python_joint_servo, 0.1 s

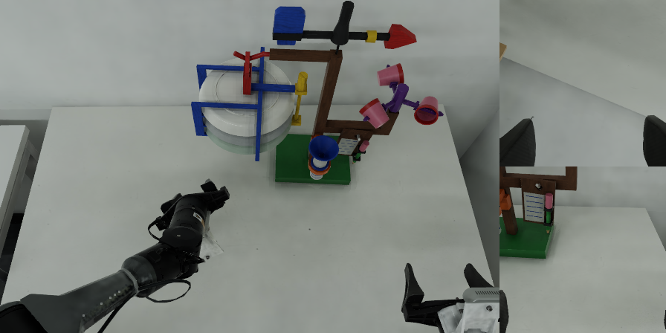R joints -4 14 -14 9 23 -9, 190 -296 212, 94 -2 -34, -1 -100 2, 87. L joints -42 96 -53 72 32 52, 379 110 126, 77 1 -64, -28 90 -33, 58. Camera -12 5 912, 50 0 -87, 0 -100 0
right.servo_j([-0.062, 0.241, -0.238, 0.154, 0.406, -0.166])
right.gripper.move(0.087)
left.servo_j([-0.741, 1.672, -0.921, 1.258, 0.551, 0.914])
left.gripper.move(0.058)

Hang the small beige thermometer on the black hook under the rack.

right.gripper.move(0.088)
left.servo_j([-0.696, 1.599, -0.853, 1.127, 0.454, 0.843])
left.gripper.move(0.064)
